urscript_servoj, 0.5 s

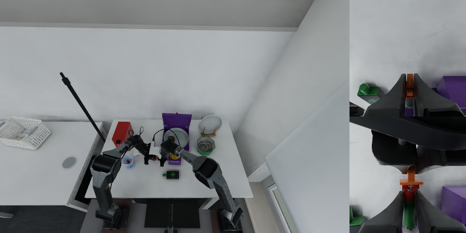R joints 48 125 -97 7 53 -45, 315 72 45, 10 22 -97, 99 -5 9, 14. L joints -14 110 -66 -36 53 -80, 320 121 37, -6 -45 -89, 100 -4 -5, 9. Camera -96 -5 934, 66 -1 -75, 1 -100 2
servoj([0.8309, 2.1804, -1.7015, 0.1287, 0.9226, -0.7860]) # right
rq_move(215) # right
servoj([-0.2440, 1.9179, -1.1444, -0.6241, 0.9208, -1.3892]) # left
rq_move(230) # left

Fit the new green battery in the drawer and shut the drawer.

servoj([0.8277, 2.1643, -1.7126, 0.1371, 0.9333, -0.7878]) # right
rq_move(184) # right
rq_move(247) # left
